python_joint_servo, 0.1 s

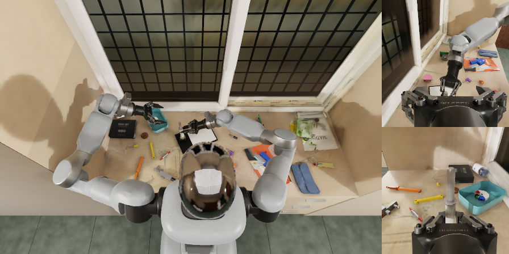R joints -1 62 -63 72 52 -4 -39, 510 110 135, 2 87 -50, 100 -2 0, 20. L joints 22 -22 9 -90 -46 27 71, 490 185 344, 15 -85 -51, -97 -22 8, 102. Camera -151 26 1309, 50 2 -86, 0 -100 -2
right.servo_j([-0.022, 1.082, -1.101, 1.264, 0.912, -0.061, -0.684])
right.gripper.move(0.020)
left.servo_j([0.383, -0.387, 0.151, -1.573, -0.805, 0.466, 1.247])
left.gripper.move(0.102)

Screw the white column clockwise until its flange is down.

right.servo_j([-0.071, 1.009, -1.073, 1.429, 0.943, -0.156, -0.462])
right.gripper.move(0.015)
